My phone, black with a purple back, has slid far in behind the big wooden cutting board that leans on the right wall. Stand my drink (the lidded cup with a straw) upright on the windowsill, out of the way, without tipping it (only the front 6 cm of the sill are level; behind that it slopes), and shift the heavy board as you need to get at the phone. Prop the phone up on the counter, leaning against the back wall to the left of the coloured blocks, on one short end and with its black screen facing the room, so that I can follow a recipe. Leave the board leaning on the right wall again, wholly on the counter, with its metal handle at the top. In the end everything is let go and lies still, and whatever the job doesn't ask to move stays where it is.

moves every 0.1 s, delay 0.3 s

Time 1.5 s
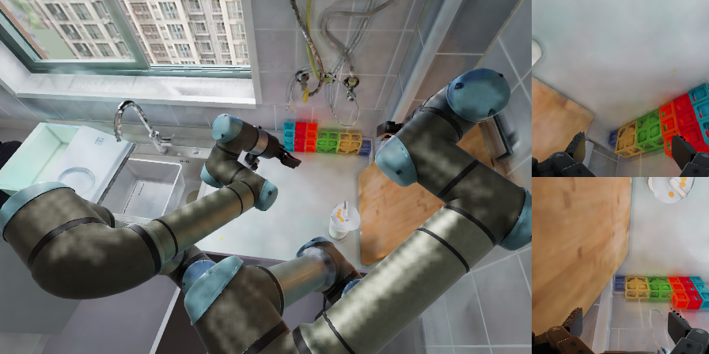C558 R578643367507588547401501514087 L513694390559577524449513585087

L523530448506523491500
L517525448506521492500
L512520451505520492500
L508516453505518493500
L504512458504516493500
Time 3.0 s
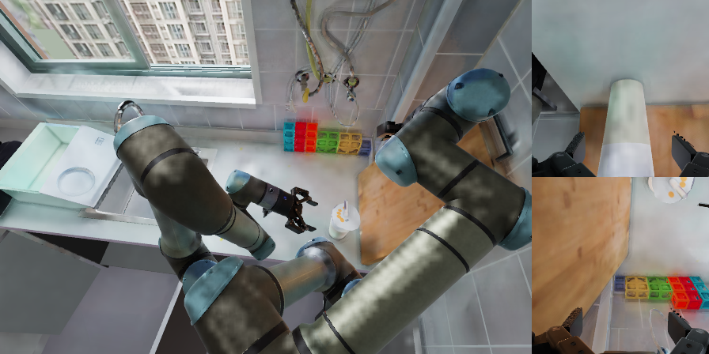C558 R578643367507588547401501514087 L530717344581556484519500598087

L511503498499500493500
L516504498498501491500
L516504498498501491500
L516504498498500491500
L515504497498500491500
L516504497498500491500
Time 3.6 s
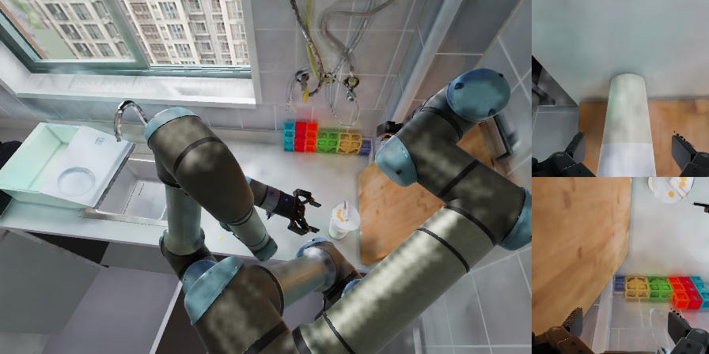C558 R578643367507588547401501514087 L534719343586548483520500598087

L516504498499500491500
L516504498499500491500
L515504498499500491500
L516504497498500494500
L516505497
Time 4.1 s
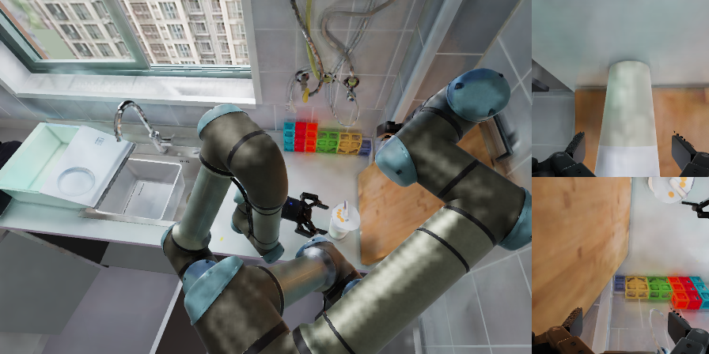C558 R578643367507588547401501514087 L541721342592534482519500598087

L516505498
L515505498
L514504498
L512503498
L509503498
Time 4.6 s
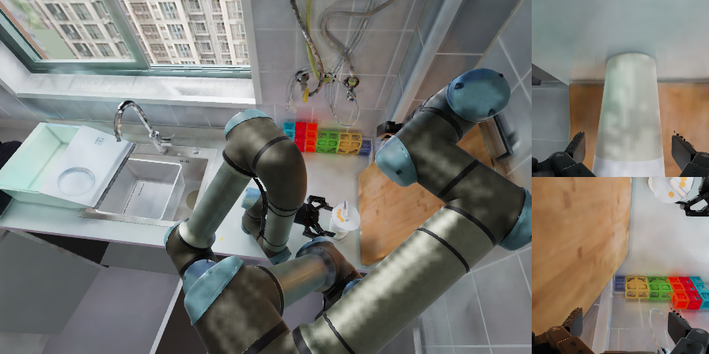C558 R578643367507588547401501514087 L548723341594529482519500598087

L507502499
L504501500500500500460
L502500500500500500460
L501500500500500500460
L501500500501500500460
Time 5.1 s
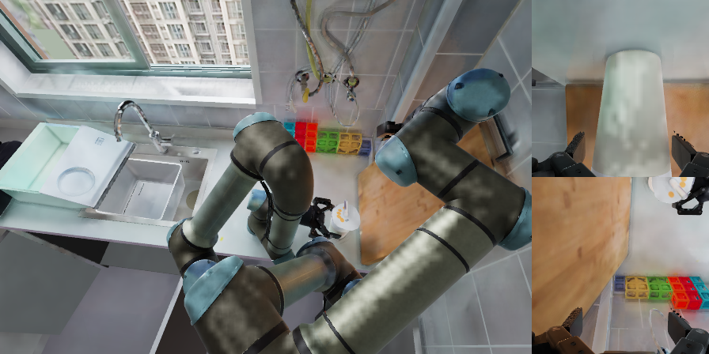C558 R578643367507588547401501514087 L552724340594529482519500598087

L500500500500500500460
L500500500500500500460
L500500500500500500460
hold
hold
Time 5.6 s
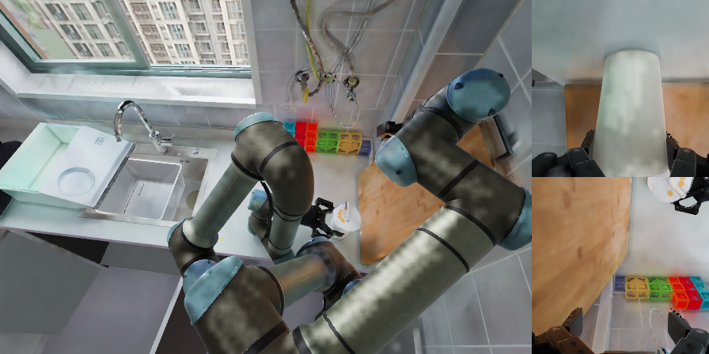C558 R578643367507588547401501514087 L552724340594529482519500598068

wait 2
L500498501
L500495501
L496489504500499500490
L493484508500497500490
L489480513500495500490
L487480516500494500490
L491486511500496499490
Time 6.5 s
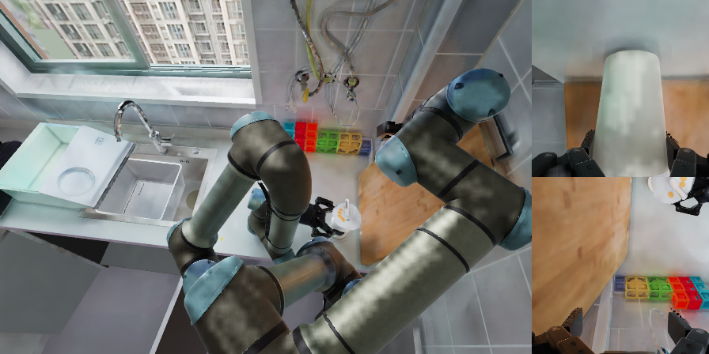C558 R578643367507588547401501514087 L552722341594530482518500598068

L496494505
hold
hold
hold
hold
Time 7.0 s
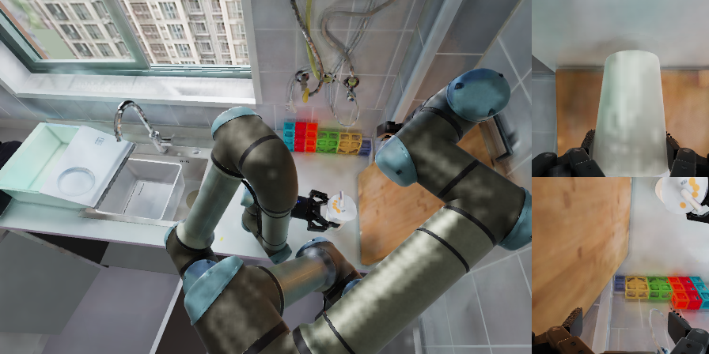C558 R578643367507588547401501514087 L548716345595529488513500599068

L493493509500497500490
L486486517500494500490
L474476531500489500490
L468470538500487500490
L463466544500484500490
L463465544500484500490
L462466544500484500490
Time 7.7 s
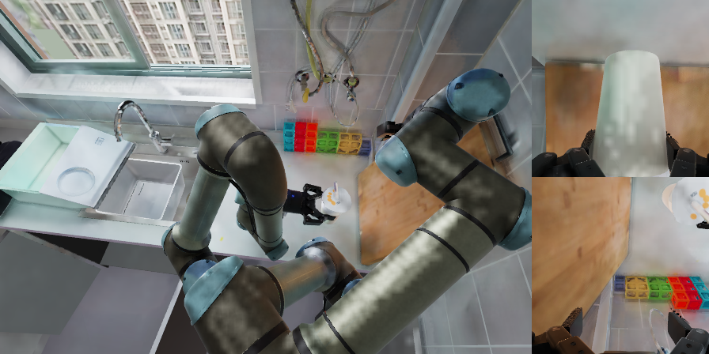C558 R578643367507588547401501514087 L542710352596529496504500600068

L462465545500485500490
L462465545500484500490
L463465545500484500490
L462465544500483500490
L462465544500483500490
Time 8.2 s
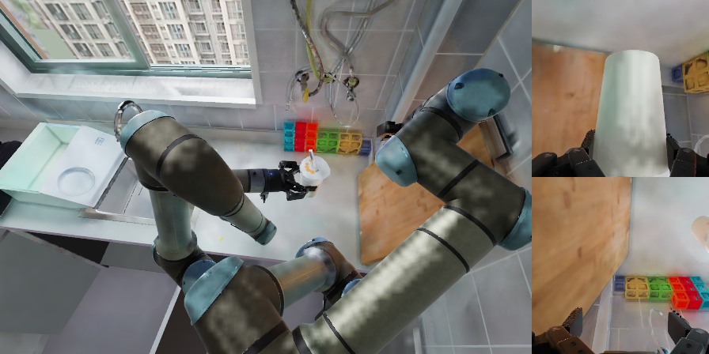C558 R578643367507588547401501514087 L524693375593529522477500597068

L461465544500482500490
L461465544500481500490
L460465544501480500490
L460464543501479500490
L460465544500479500490
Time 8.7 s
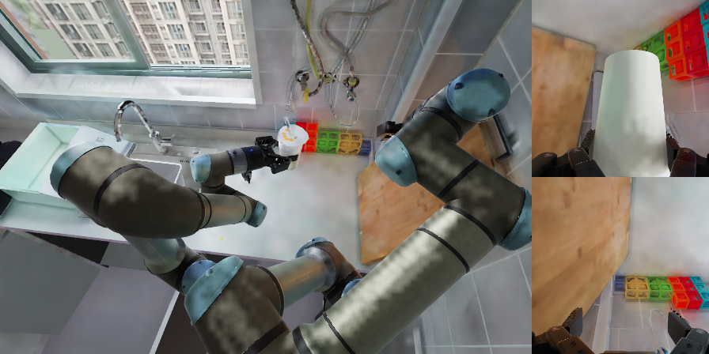C558 R578643367507588547401501514087 L507678395583530546451500587067

L460464543500479500490
L460465543500480500490
L460466541501480500490
L465470537500483499490
L470473532500484500490
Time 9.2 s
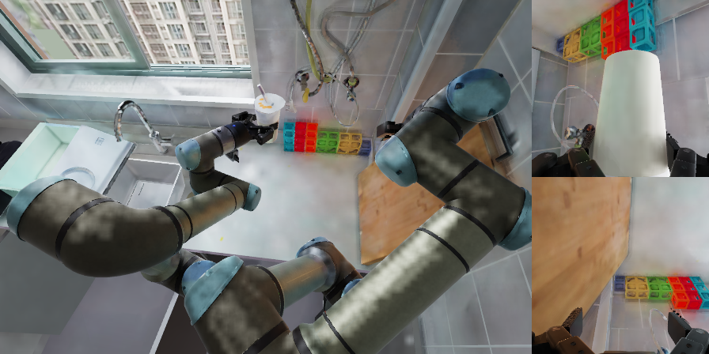C558 R578643367507588547401501514087 L491664413566530569428500569067

L473476528500486500490
L473476527501486500490
L479483522500490500490
L485489516500493500490
L489494512500495500490
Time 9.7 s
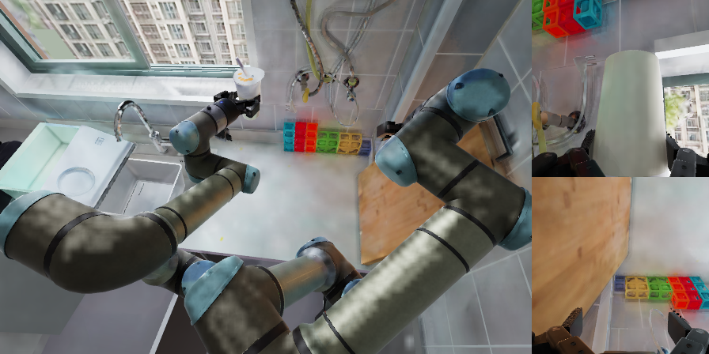C558 R578643367507588547401501514087 L476650430544529585411500546067

L489493512500495500490
L490493511500495500490
L490498511500496500490
L490503512500497500490
L490505513500497500490
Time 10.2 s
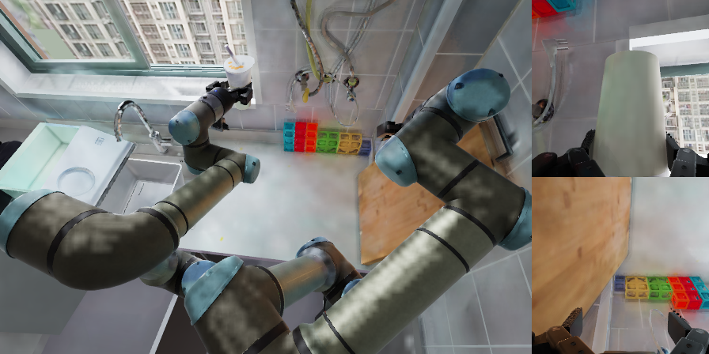C558 R578643367507588547401501514087 L470646437536530588407500538067

L491504513
L491505512501497500490
L491505513501497500490
L491506512500497500490
L491506513500497500490
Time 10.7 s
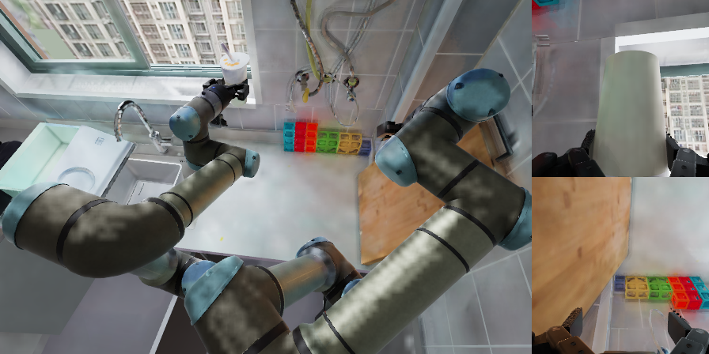C558 R578643367507588547401501514087 L467648442532530590406500534067

L491505512
L491506513500497500490
L490505512
L491506512500497500490
L491505512
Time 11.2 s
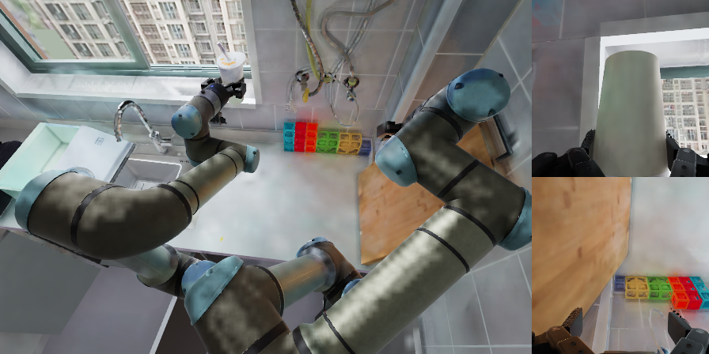C558 R578643367507588547401501514087 L463651447529530591405500530067

L492506513501497500490
L491505513
L491506512500497500490
L491505512
L491506512500497500490
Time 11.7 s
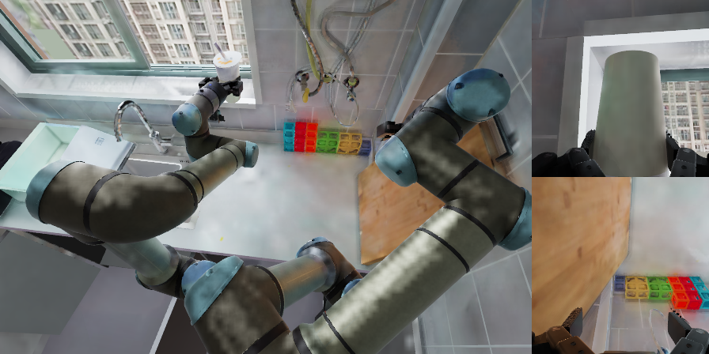C558 R578643367507588547401501514087 L459654453525529592404500527067

L490506513
L491506512500497500490
L491505512500497500490
L491505512500497500490
L491505513500497500490
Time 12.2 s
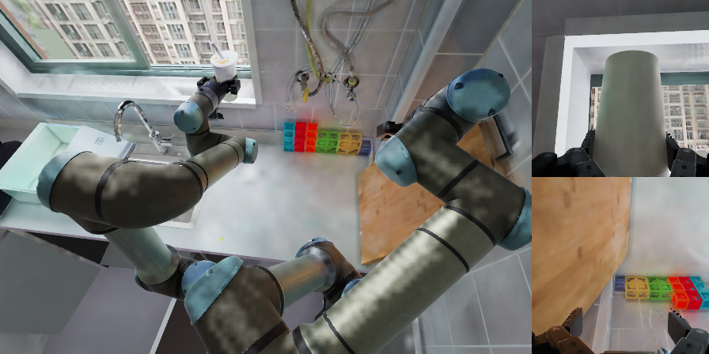C558 R578643367507588547401501514087 L455657459522530593403500523067

L491505513
L491506512500497500490
L491506512
L491506512501497500490
L491505512
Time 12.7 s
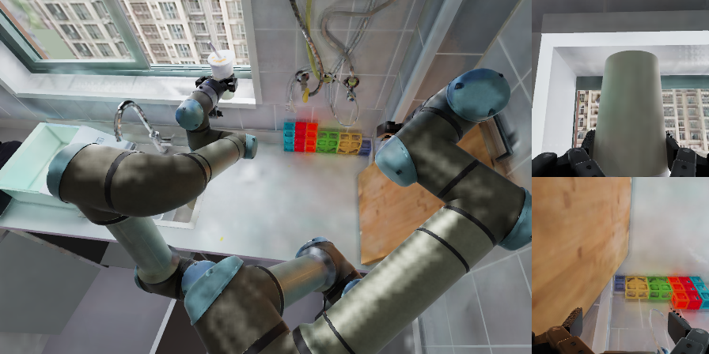C558 R578643367507588547401501514087 L452660464518530594402500519067

L492507511500498500490
L492508511500498500490
L494508510
L495509508
L497510506
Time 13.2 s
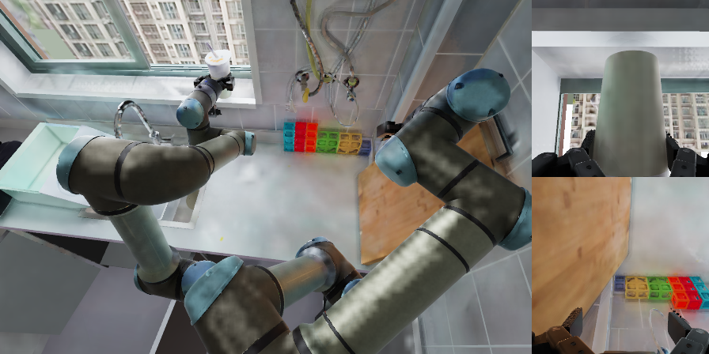C558 R578643367507588547401501514087 L448664470515530594401500515067

L499510504
L499508503
L499504501
L499502500
L499502500499500500520
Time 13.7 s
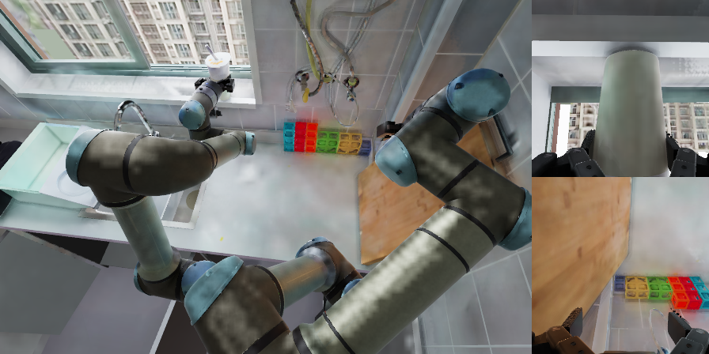C558 R578643367507588547401501514087 L447668472514529595401500514067

L499502500499499500520
L499502500499499500520
L500500500500500500514
hold
hold
